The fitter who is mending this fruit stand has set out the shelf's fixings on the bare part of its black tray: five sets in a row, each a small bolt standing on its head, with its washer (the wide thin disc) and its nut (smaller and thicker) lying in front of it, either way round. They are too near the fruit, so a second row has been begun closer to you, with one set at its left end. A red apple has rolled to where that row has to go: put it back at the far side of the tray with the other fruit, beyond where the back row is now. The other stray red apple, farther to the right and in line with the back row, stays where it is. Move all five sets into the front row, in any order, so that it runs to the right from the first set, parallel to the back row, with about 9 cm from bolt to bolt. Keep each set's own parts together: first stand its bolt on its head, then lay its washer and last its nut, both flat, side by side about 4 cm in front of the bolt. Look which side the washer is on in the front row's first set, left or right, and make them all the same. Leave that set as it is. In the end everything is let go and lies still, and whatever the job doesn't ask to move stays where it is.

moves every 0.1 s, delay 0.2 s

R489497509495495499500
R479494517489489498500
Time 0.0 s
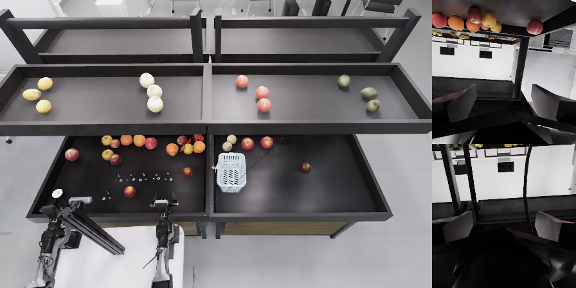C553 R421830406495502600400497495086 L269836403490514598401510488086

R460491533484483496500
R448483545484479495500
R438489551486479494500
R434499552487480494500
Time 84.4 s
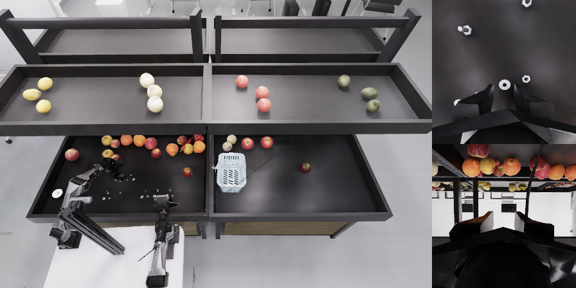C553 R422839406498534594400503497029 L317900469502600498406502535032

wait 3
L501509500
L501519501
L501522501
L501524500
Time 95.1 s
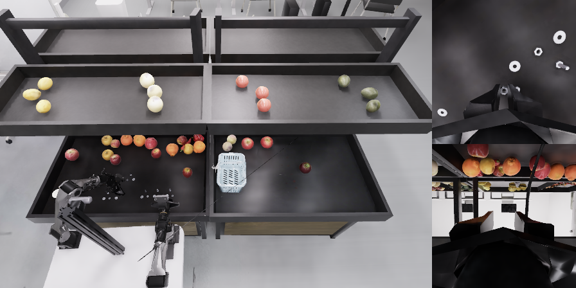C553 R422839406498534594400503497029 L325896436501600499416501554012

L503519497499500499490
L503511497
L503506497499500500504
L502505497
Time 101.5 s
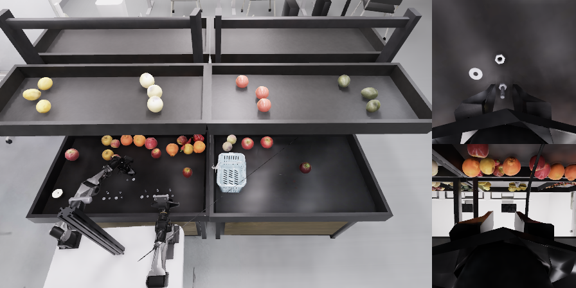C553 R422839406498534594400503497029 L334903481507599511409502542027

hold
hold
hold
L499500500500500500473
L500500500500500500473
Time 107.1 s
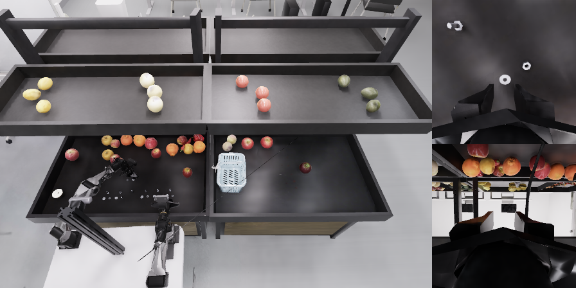C553 R422839406498534594400503497029 L341899472507599507413503549032

hold
L500510500
L500519500499500501500
L500523500498500502500
L500525500
L499517499
L499509499
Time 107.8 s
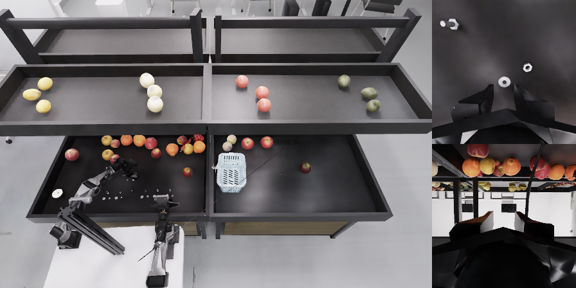C553 R422839406498534594400503497029 L341902472507600507413503549032

L500504499
L500503499
L499504499
L500504498
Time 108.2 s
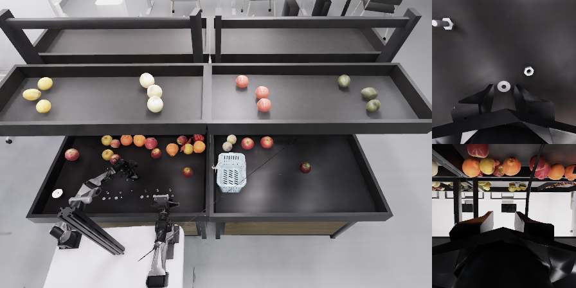C553 R422839406498534594400503497029 L341905472506600506413502549032

L500504499
L500503499
L500503499
L499503498
L500502498
L500502498
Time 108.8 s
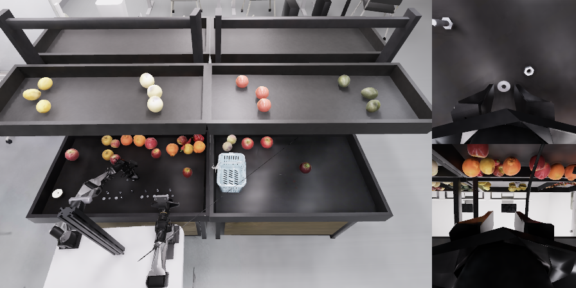C553 R422839406498534594400503497029 L341905472506600506413502549032

L499502498
L499502499
L500502499
L500502499
L499502499
L499502499
L500502499
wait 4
L500501499500500500481
L500501499500500500481
L500501499500500500491
L500501499500500500495
L500501499499500500495
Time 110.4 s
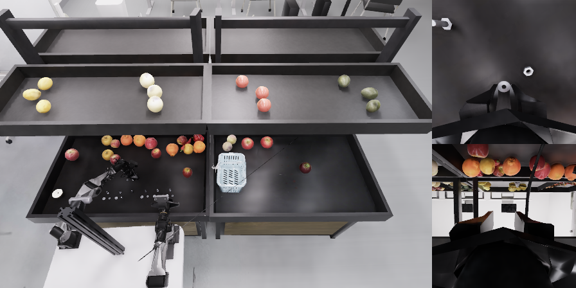C553 R422839406498534594400503497029 L341905472506600506413502549019

L500501499499500500495
L500489494499501500505
L500477490
L499472469500504500500
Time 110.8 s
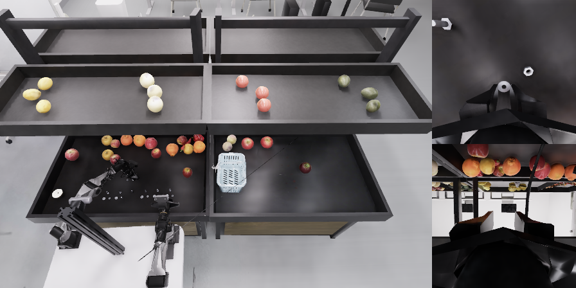C553 R422839406498534594400503497029 L341905472506600506413502549019

L502468452502507498500
L506468443504509497500
L509471440505510496500
L509483443504510496500
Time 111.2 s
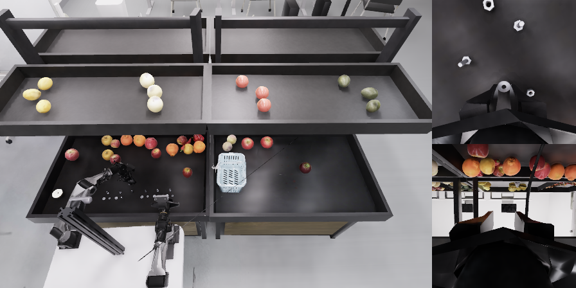C553 R422839406498534594400503497029 L338900458503600501414502552019

L507494447503510497500
L507510465502507497500
L507522480502505497500
L507523495502502497500
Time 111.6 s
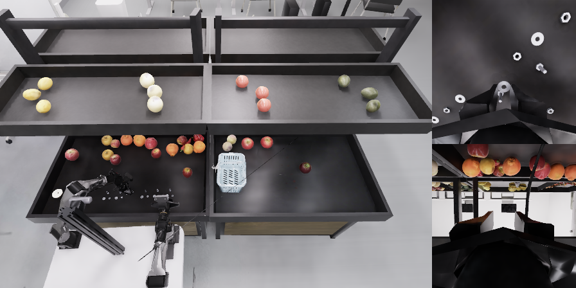C553 R422839406498534594400503497029 L338896438504600503421502561019

L506521500502501498500
L505514502
L505507501
L505502501
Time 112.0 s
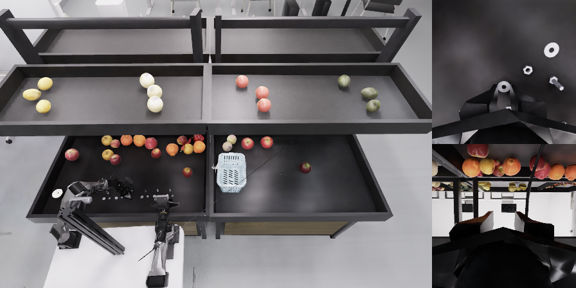C553 R422839406498534594400503497029 L339903434506600504422502563019

L505501501
L504501501
L504501502
L503501501
L503500501
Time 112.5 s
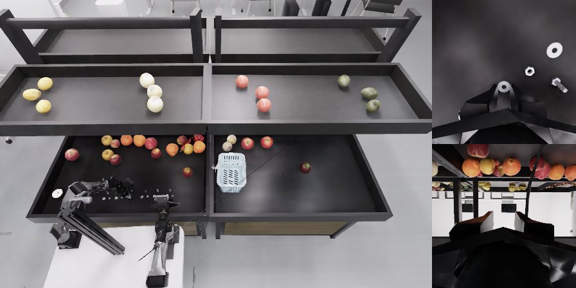C553 R422839406498534594400503497029 L339904434506600504422502563019

L503500501
L502500501
L502500501
hold
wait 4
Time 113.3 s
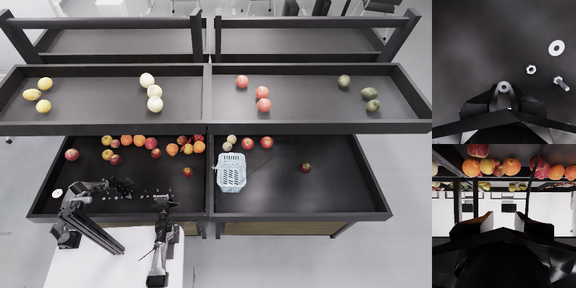C553 R422839406498534594400503497029 L340904434506600505423502563019

L500500500500500500514
L500499500500500500510
L499484504499499500505
L497469507
L490465531498493501500
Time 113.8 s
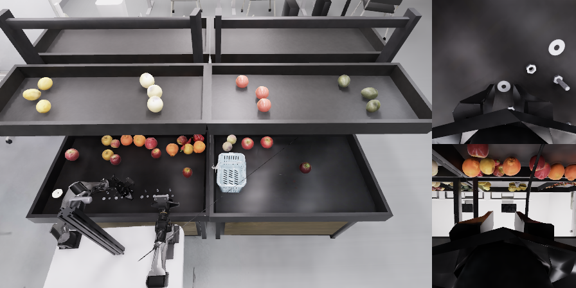C553 R422839406498534594400503497029 L340904435507600505423502563029

L482466554498488502500
L475477570498485502500
L470488571497484503500
L472497560497487503500
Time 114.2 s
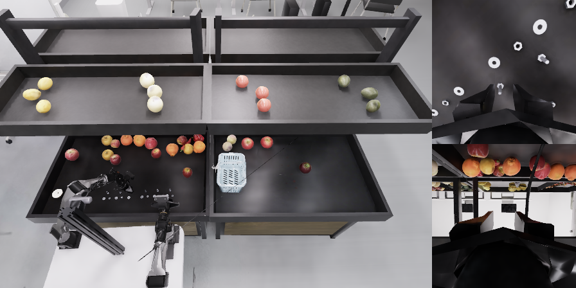C553 R422839406498534594400503497029 L340895446507600504419503558029

L475499550497489503500
L482503533498493503500
L487506518499495502500
L491501508500497502500
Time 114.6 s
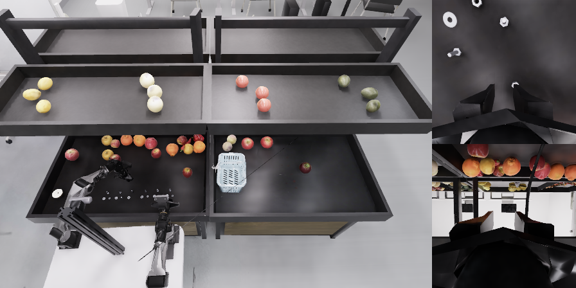C553 R422839406498534594400503497029 L333897466505600502411504546029

L493494505
L494488506
L494486506
L494487505
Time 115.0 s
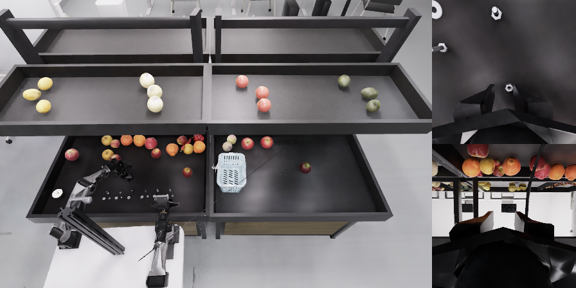C553 R422839406498534594400503497029 L331902468504600500410504544029

L494488504
L497490503
L498492502
L499496501
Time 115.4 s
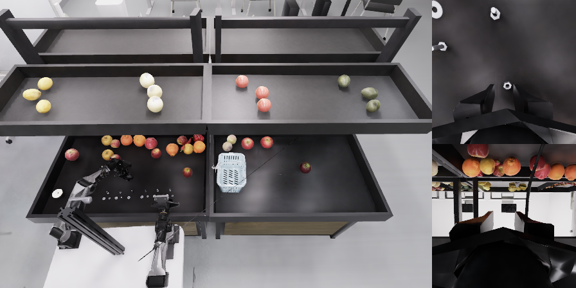C553 R422839406498534594400503497029 L331900469503600501410503543029

hold
hold
hold
hold
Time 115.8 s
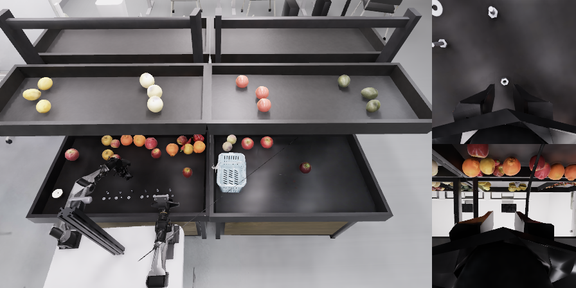C553 R422839406498534594400503497029 L330898470503600502410502543029

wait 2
L500511499499500501500
L500520499498500501500
L500523500497500501500
L501522500
L501514500
L501507501
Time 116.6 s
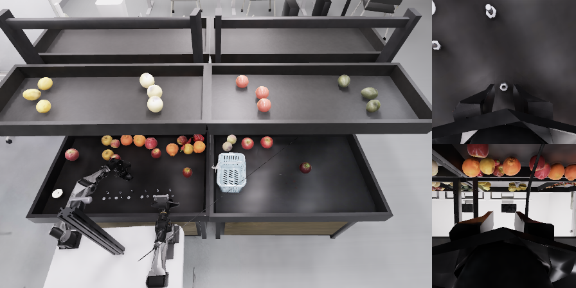C553 R422839406498534594400503497029 L330903469502600500409502542029

L502503502
L502502502
L501503501
L501503501
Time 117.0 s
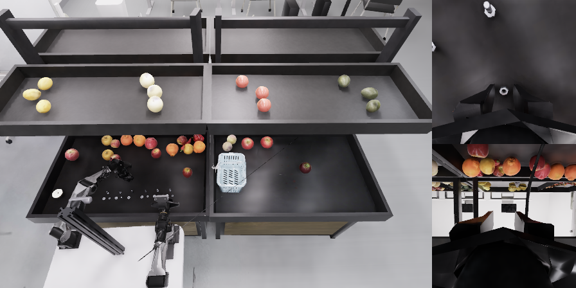C553 R422839406498534594400503497029 L330905469502600499409502542029

L501502501
hold
hold
L500502499
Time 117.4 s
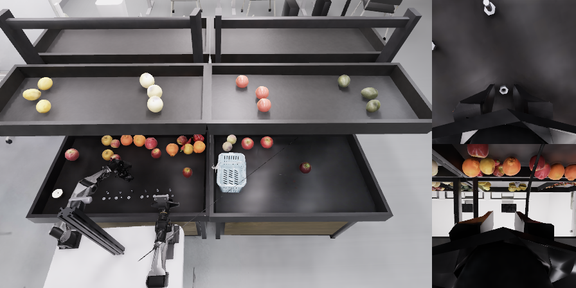C553 R422839406498534594400503497029 L330905470502600499409502542029

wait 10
L499501499499500500478
L499501499499500500478
L501501499500500500490
L502501499500500500495
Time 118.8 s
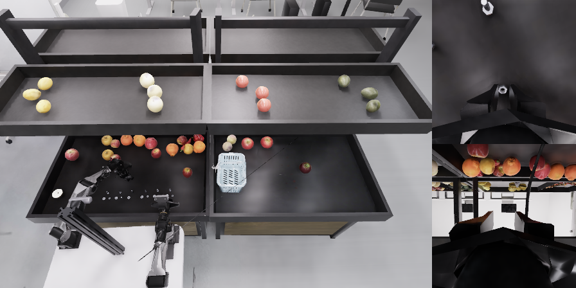C553 R422839406498534594400503497029 L329905470502600499410502543015

L502501499
L501501498
L504488493500501500490
L507476489500502500490
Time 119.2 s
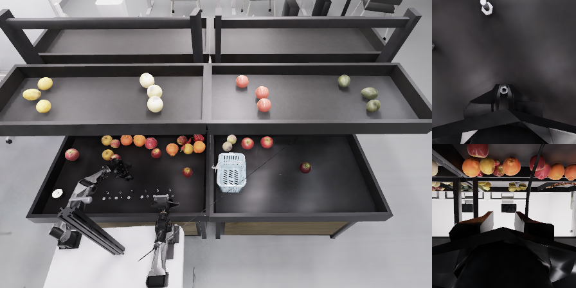C553 R422839406498534594400503497029 L329905470502600499410502543012

L519472469500507500490
L531468454501511499490
L539470443502515498490
L543475441503517497490
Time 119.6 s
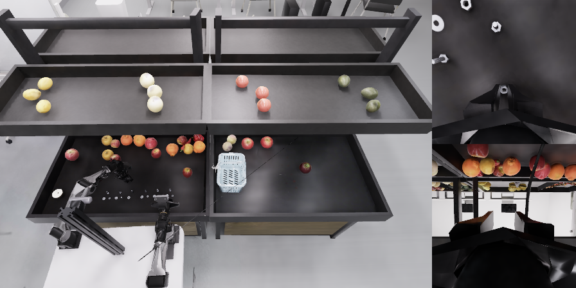C553 R422839406498534594400503497029 L331901462500600496411502546012

L540485443502516497490
L537493446502515498490
L527510462502511498490
L518522476502507498490
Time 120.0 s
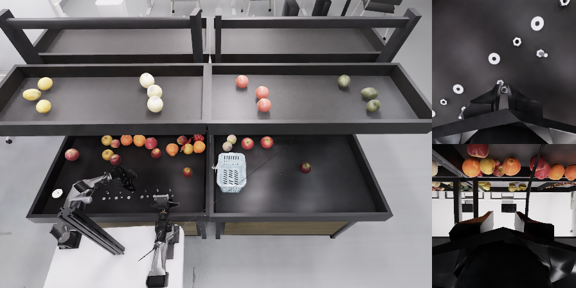C553 R422839406498534594400503497029 L344895442500600496421502562012

L510524491502503498490
L505524498
L503515500
L503507500
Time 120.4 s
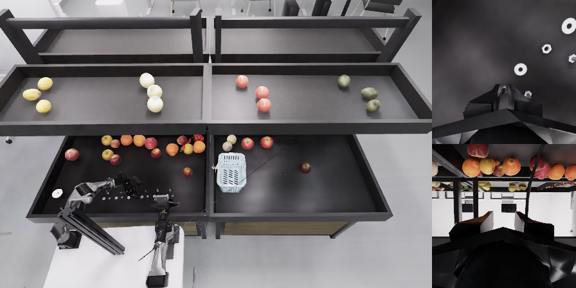C553 R422839406498534594400503497029 L349901434501600498427502568012

L503501500
L503500500
L503500500
L503500500
L503500500
L502500500
hold
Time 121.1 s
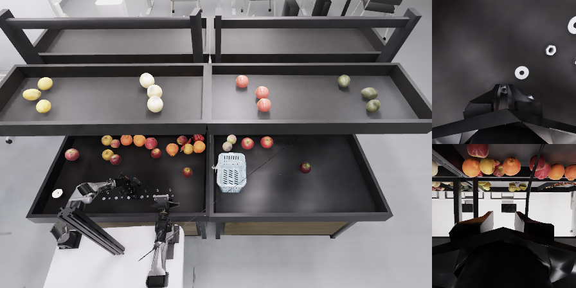C553 R422839406498534594400503497029 L349904434501600498427502568012

hold
hold
hold
L499500500499500500518
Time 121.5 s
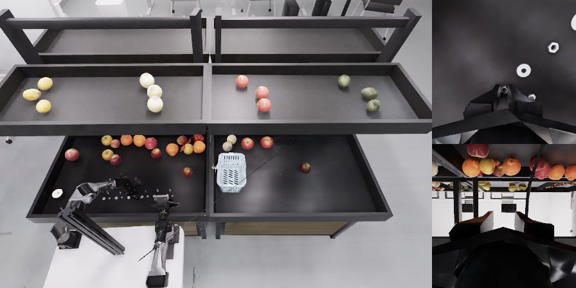C553 R422839406498534594400503497029 L350904434502600499427502568012

L499500500499500500518
L499485500500500500513
L499470501
L489450500501498499500
L480434499502497499500
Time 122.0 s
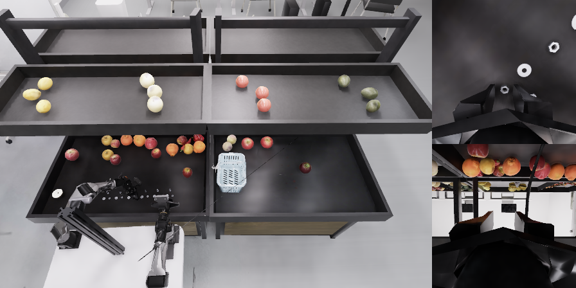C553 R422839406498534594400503497029 L350903434503600499427503569029

L459442496503493499500
L440456495502488500500
L427472494502485500500
L424481495503483500500
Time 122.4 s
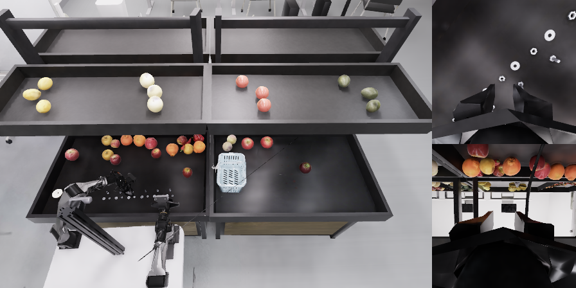C553 R422839406498534594400503497029 L343884432505600500425503566029

L425483496504481499500
L425484496504480499500
L425485495504478499500
L425486495504477500500
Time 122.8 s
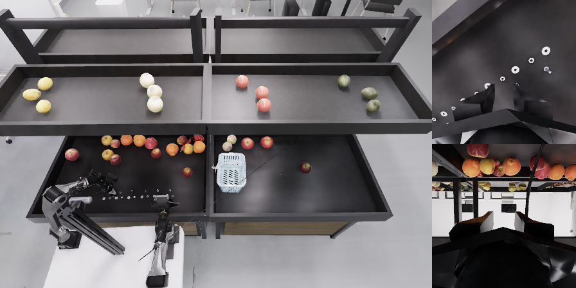C553 R422839406498534594400503497029 L319876427505600503414503550029

L425488494503475500500
L425489494503474501500
L432490494502475501500
L438492494501477501500
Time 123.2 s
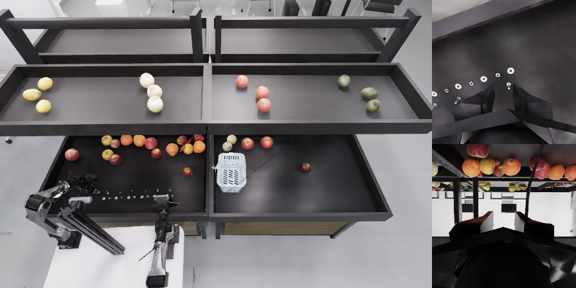C553 R422839406498534594400503497029 L294869424505599509403503525029

L449495495500480501500
L457498494499484501500
L474502495498490501500
L486504497498495501500
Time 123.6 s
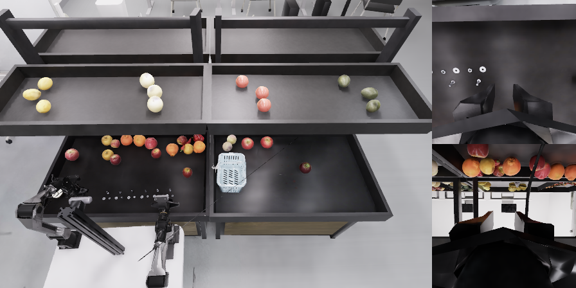C553 R422839406498534594400503497029 L275864422503599514400503499029

L494506498497498501500
L495506499497499501500
L496506499497499501500
L496506499497499501500
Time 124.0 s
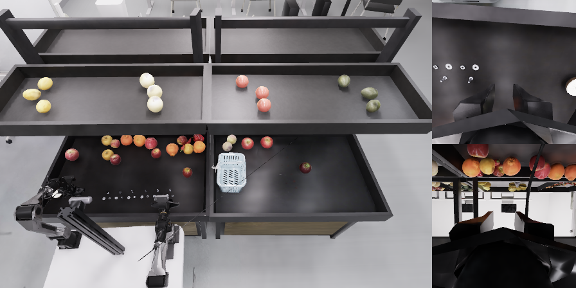C553 R422839406498534594400503497029 L271864421502599515400503494029

L496506500
L497505500
L499503501
hold
hold
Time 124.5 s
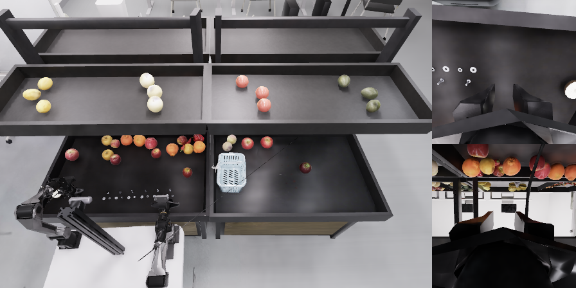C553 R422839406498534594400503497029 L270865421501599512400502493029

L500499502
L500499502
hold
hold
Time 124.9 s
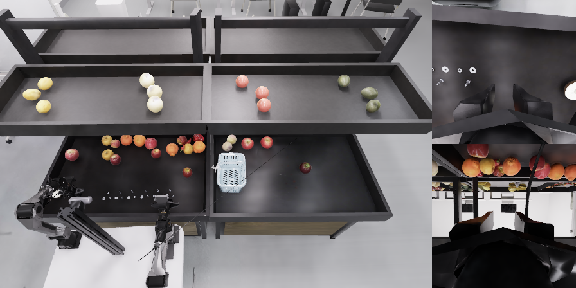C553 R422839406498534594400503497029 L270865421501599512400502492029

hold
hold
hold
hold
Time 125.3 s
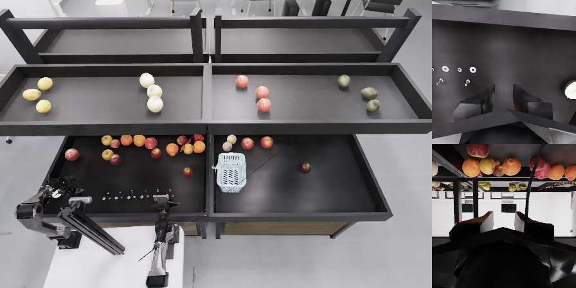C553 R422839406498534594400503497029 L270865421501599512400502492029

hold
hold
hold
hold
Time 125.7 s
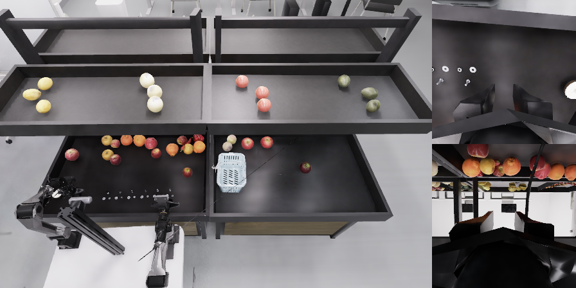C553 R422839406498534594400503497029 L270865421501599512400502492029

hold
hold
hold
